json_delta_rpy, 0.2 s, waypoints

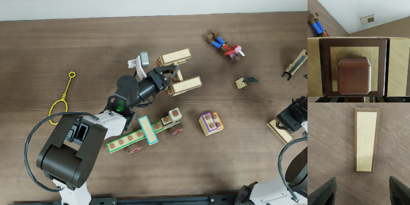R 257 -415 79, 3 -1 -100, -58 82 -2, 52. L 405 -44 170, 57 -82 -6, -19 -20 96, 31. Camera 29 31 896, 35 -1 -94, -3 -100 0

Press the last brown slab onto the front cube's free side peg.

{"right": {"position": {"x": -8.2, "y": -0.8, "z": -5.8}, "rotation": {"roll": 0.4, "pitch": 1.4, "yaw": -0.5}, "grip": 0.57}, "left": {"position": {"x": 0.3, "y": -0.2, "z": 0.2}, "rotation": {"roll": -0.3, "pitch": -0.1, "yaw": 0.4}, "grip": 0.00}}
